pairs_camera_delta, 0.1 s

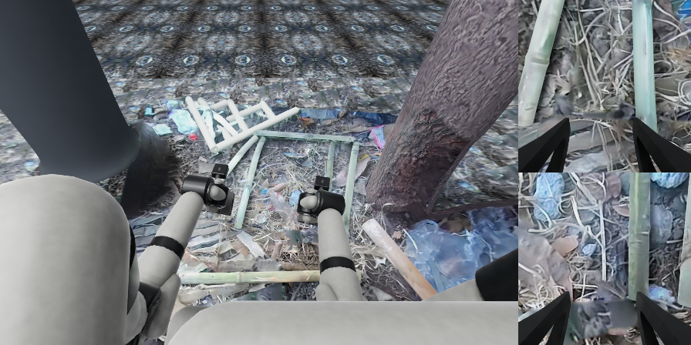R 177 140 814, 12 28 95, 97 18 -17, 54. L -121 103 817, 8 27 96, 98 14 -12, 52. Base. Camera 749, 0 -70 -72

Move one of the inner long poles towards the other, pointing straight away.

R: position x=+0 y=+0 z=+0 rotation rx=+0.0 ry=+0.1 rz=+0.0 grip=+1 | L: position x=+0 y=+0 z=+0 grip=+2 | base forward=+8 left=-6 turn_left=+0.1
